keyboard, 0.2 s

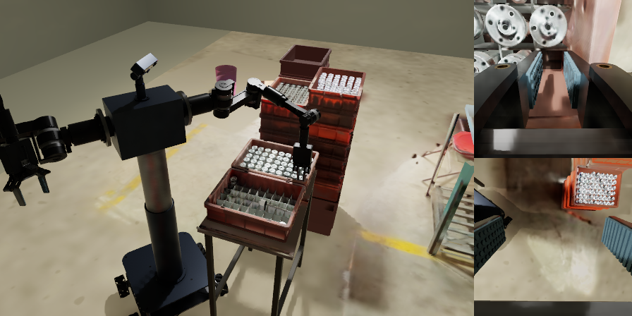R -685 801 923, 18 95 -27, -36 -19 -91, 84. L 343 1171 1520, 4 100 -2, 92 -5 -38, 21. Base. Head 45 42. Camera 1279, 0 56 83, 100 0 0

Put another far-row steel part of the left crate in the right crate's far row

L> f9 w1 z3
